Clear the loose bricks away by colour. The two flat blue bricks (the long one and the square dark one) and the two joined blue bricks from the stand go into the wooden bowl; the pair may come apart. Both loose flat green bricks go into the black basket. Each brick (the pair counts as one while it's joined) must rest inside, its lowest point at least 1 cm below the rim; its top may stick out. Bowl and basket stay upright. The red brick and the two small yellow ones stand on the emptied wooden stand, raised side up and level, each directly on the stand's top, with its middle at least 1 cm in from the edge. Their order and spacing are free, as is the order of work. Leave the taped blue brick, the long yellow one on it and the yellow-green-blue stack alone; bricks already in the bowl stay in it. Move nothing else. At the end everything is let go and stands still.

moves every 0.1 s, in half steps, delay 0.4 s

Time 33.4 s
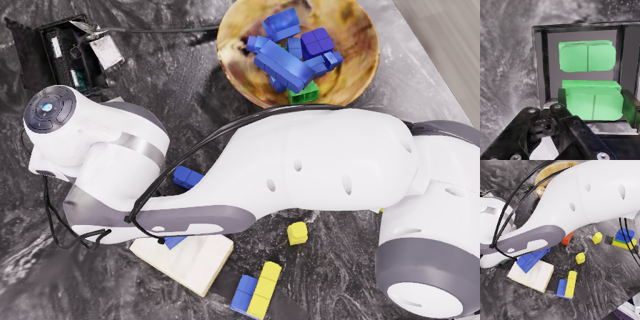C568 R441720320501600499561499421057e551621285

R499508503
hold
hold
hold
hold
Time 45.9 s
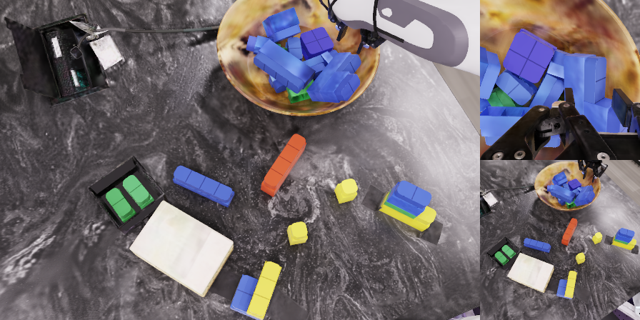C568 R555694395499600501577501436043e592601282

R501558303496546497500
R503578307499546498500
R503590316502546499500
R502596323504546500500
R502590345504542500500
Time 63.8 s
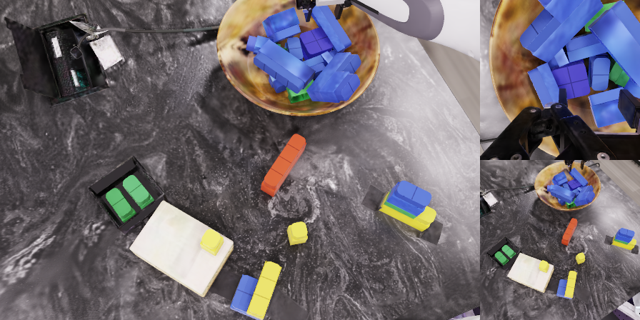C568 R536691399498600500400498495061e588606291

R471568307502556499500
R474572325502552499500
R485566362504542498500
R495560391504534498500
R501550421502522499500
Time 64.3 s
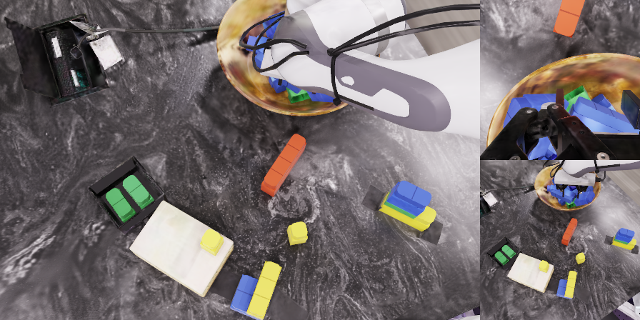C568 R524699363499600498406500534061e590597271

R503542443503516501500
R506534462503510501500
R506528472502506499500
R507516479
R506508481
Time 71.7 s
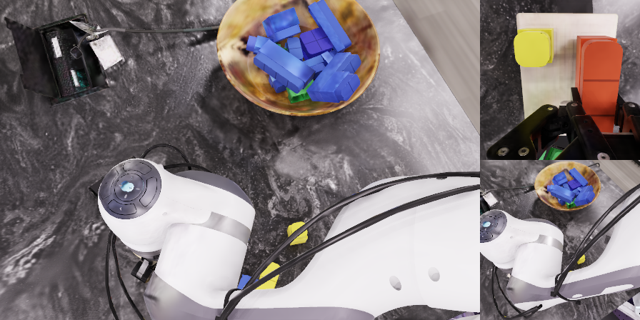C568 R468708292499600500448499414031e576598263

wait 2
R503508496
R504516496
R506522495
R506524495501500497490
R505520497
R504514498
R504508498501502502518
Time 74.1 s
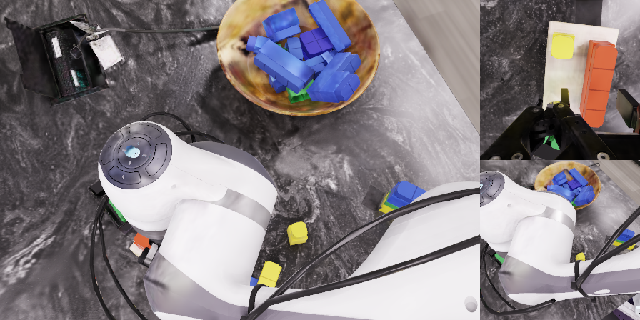C568 R481685297499600501466501406060e590595253

R654602513498450505500
R634596510498456505500
R602578503501464506500
R580564500501470506500
R557546498501478506500
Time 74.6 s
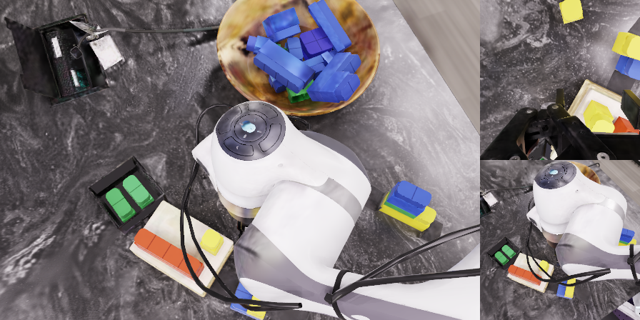C568 R509698303503600499497499400061e603594244

R545536500500482504500
R533526499502488504500
R525520501502490504500
R518510500502492504500
R513504500502494504500
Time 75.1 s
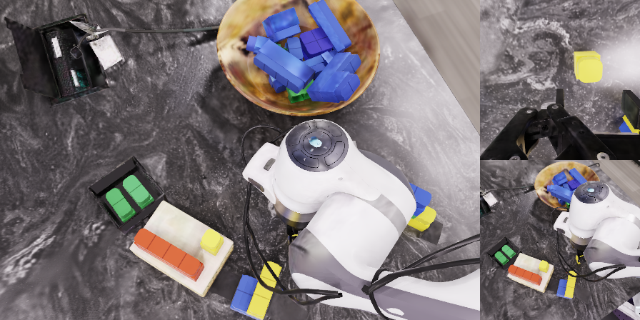C568 R523712305502600499515499401061e609595241

R509498500
R509496500
R509494500
R509494500
R508494498
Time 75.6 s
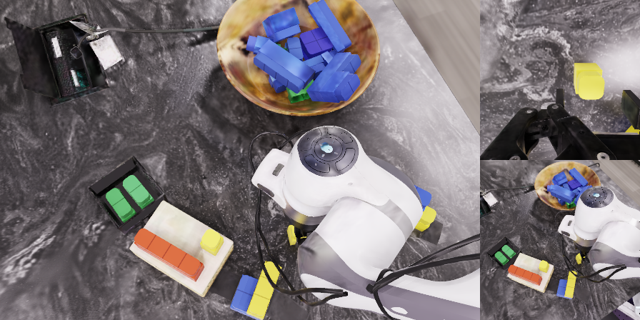C568 R525715305501600499518499402061e610595241

R506496499
hold
hold
hold
hold
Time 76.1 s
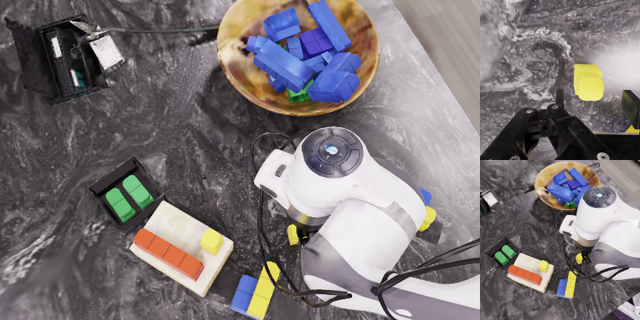C568 R526714305500600500519500402061e611595240

hold
hold
R496502500
R496502500
hold
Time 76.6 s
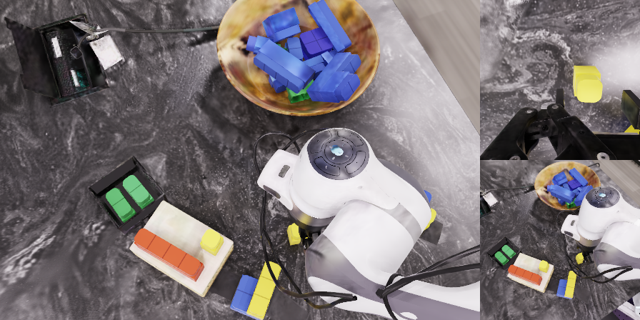C568 R527714305500600500519500402061e612595239

hold
R497522499
R497542499
R497558499
R501564497
R501556497
R499546498
R499534498
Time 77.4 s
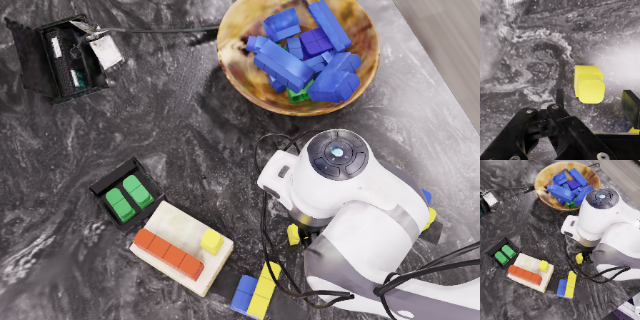C568 R526717305499600500519500402061e610595240

R499526498
R500520500499502498460
R500516500499502498460
R500512500501502497460
R499508498502500499460
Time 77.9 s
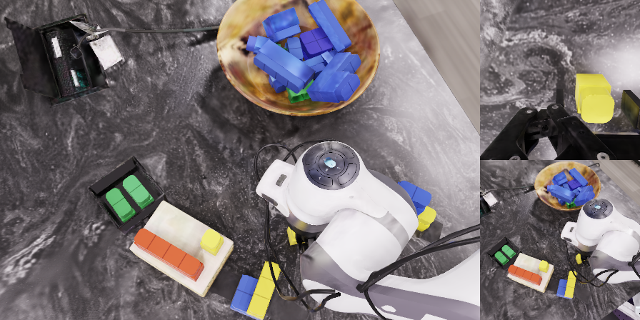C568 R526725305499600499519500402061e605594245

R499504498502500499461
R499502498502500499469
R496478500500500500469
R491456500500498500469
R468412503500488500490
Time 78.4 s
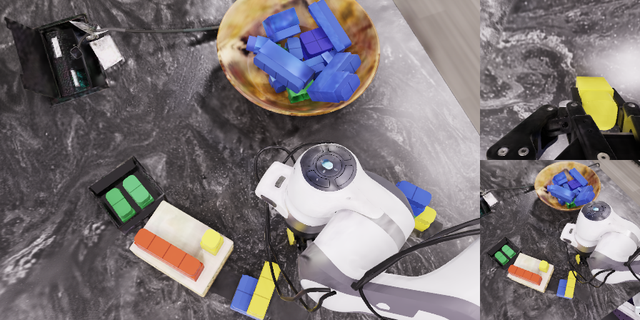C568 R526727305500600499519499402031e604594246

R445372501499478498490
R413346500499464498490
R391338500499456498490
R373350500500448496490
R361366504499444494490
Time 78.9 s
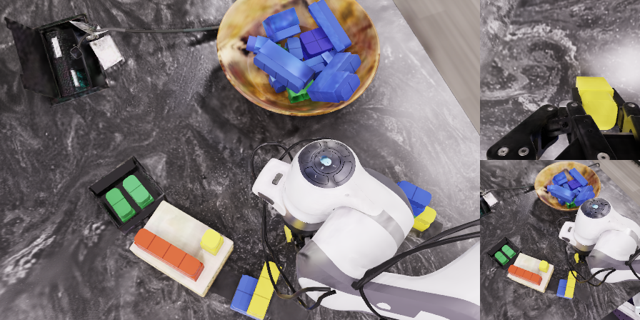C568 R523720306499600500523500403031e604594245

R347394511498438492490
R334416517497434490490
R328458522499434489490
R327490525499434489490
R352540522499444489490
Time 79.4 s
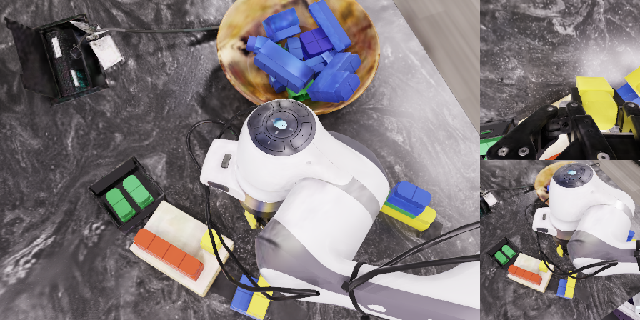C568 R500692305496600501552503415031e601594247

R378574520499452489490
R417588517499468489490
R441586516501478493490
R462566514503486496490
R477548512505492497490
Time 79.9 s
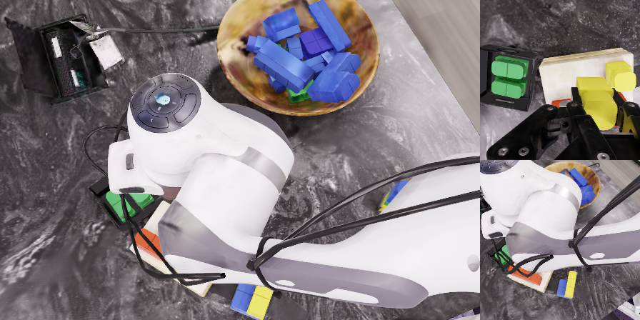C568 R473691307497600499580502440031e584596260

R486530507505494497490
R489520505505496497490
R493514504505496497490
R494512505506498499490
R496508504506498499490
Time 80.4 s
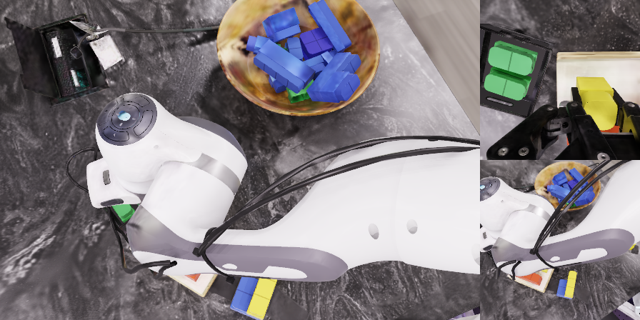C568 R466706309500600497585499447031e572601268

R497504504
hold
R499498503505498497490
R501498502505498497490
hold
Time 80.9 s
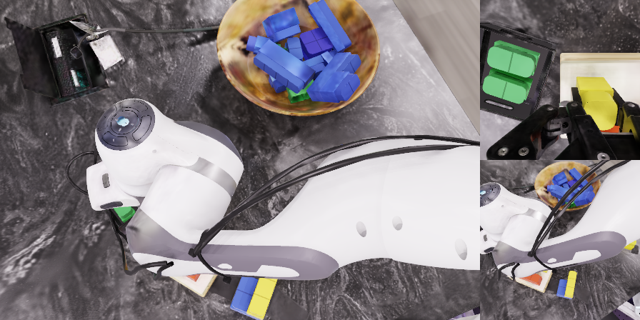C568 R465709309499600497585499448031e571602269

hold
R502498504
R502498504
R502498504
hold
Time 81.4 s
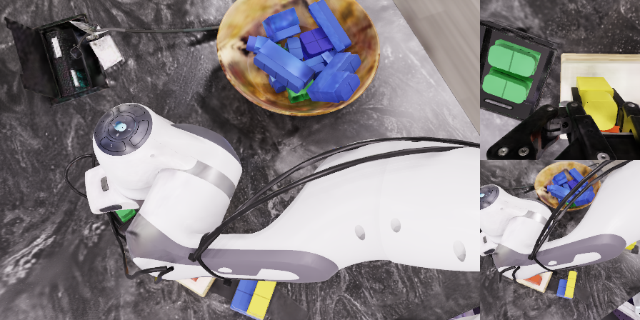C568 R465709309500600499586500450031e570602268

hold
hold
hold
R500506500
R501514502504498498490
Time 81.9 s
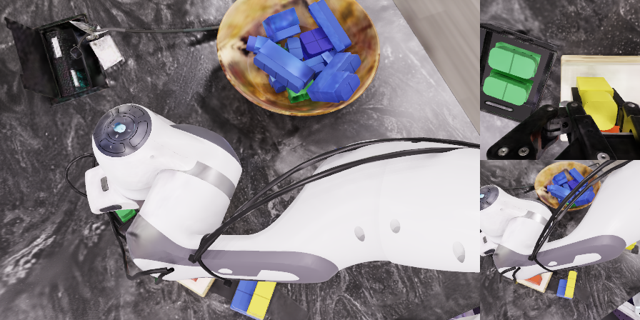C568 R465709309500600500586500448031e570602268

R501518502
R501522502
R500522500
R500518500
R500514500503498501518
R500510500503498501518
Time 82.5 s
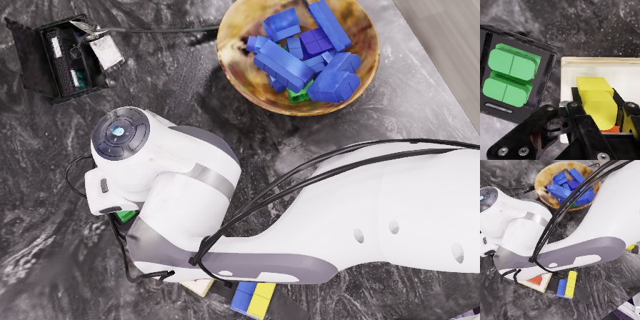C568 R466710309502600501586499449031e570602268

R500510500501500502518
R502508499501500502511
R502478499
R502446499
R504404496
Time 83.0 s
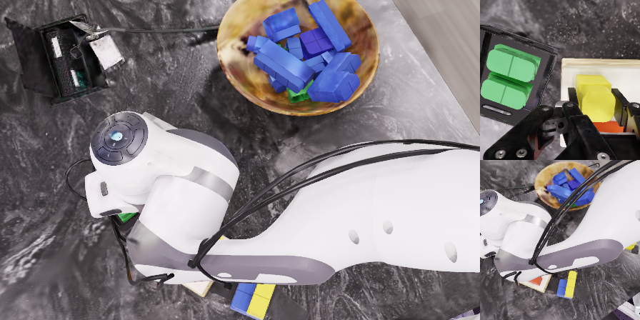C568 R465711309502600502586500449046e569602268

R510370493
R527368482498500496539
R540380473496500497539
R545410469495498498535
R547436468495498498527
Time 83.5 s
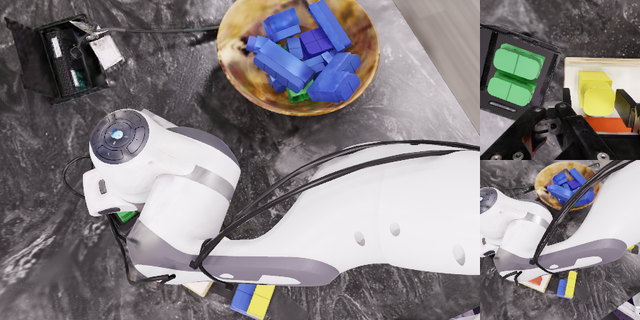C568 R465702310500600504586502449050e573601266

R538462472494498496518
R531480476492496497510
R523490480492496497500
R518494482492496497500
R516494483492496497500
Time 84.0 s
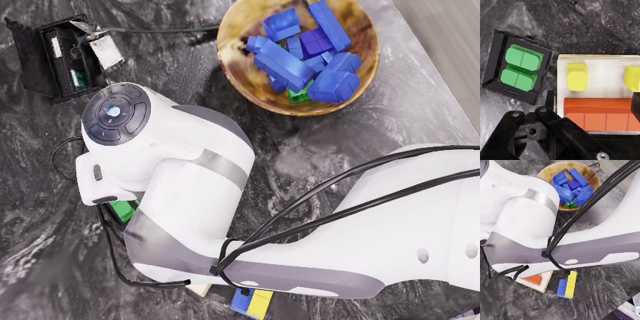C568 R470688308500600505585503448087e579598262

R514492484492496497500
R513490487495496498500
R510490493
R508494498
R504498500
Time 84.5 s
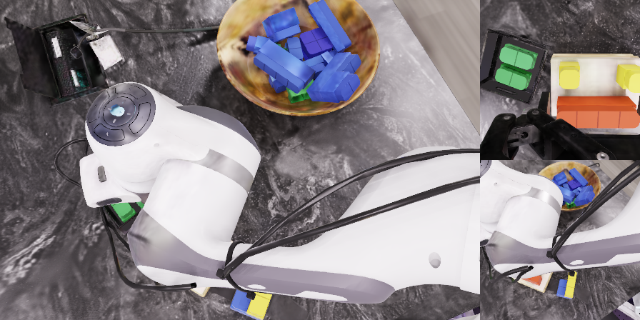C568 R471688307501600503586501448087e580597261

hold
hold
R497504499
R496502500
R496500500
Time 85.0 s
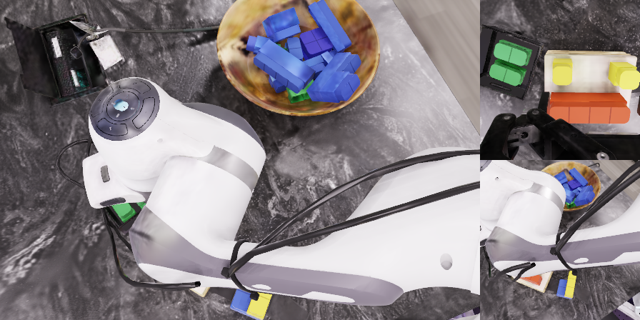C568 R473686306501600502586500450087e581597261

R496500502
R496500502
R496500502
R496500502
R496500502
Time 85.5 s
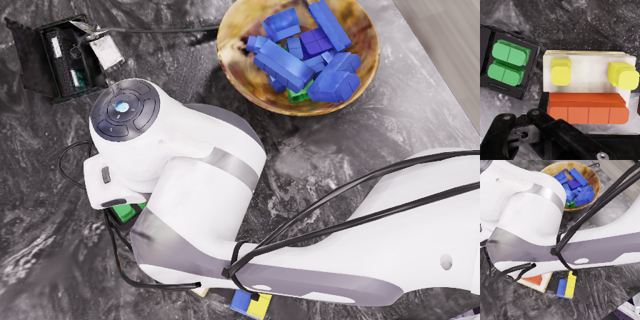C568 R473687306502600502586499450087e581597261

R496500502
R496500502
R496500502
R496500502
R496500502
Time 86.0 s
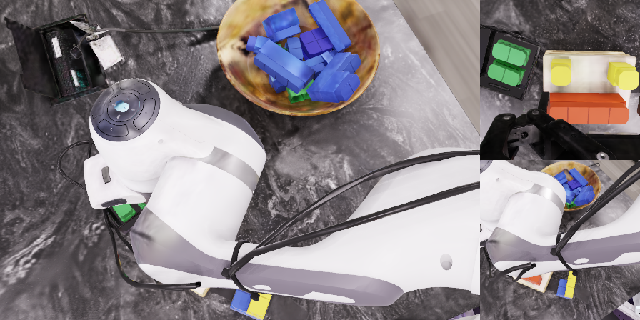C568 R473687306502600502586499450087e581597261

R496500502
R496500502
R496500502
R496500502
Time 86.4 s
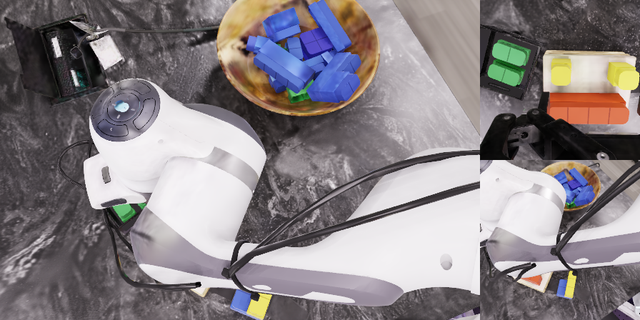C568 R473687306502600502586499450087e581597261

done
